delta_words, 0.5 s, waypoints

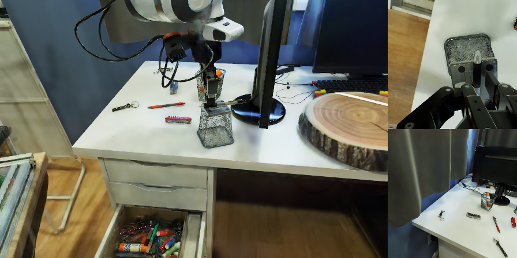R 39 338 645, 8 100 0, -15 1 99, 24. Camera 478, -1 56 83, 100 2 0

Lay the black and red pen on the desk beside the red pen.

R right 5 down 13 away 2 cw 1 tipright 1 open 1
